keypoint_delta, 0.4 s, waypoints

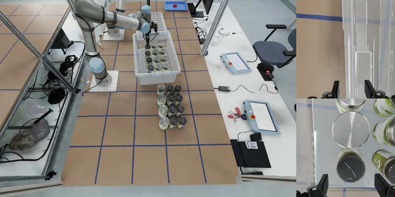R -21 845 1133, 0 100 0, 11 0 -99, 74. L -10 900 1934, 0 100 -1, 10 -1 -99, 44. Camera 997, -1 87 50, 100 2 0

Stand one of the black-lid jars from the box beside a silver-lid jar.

R503561499500500495499500504 L500500500500501495499501504
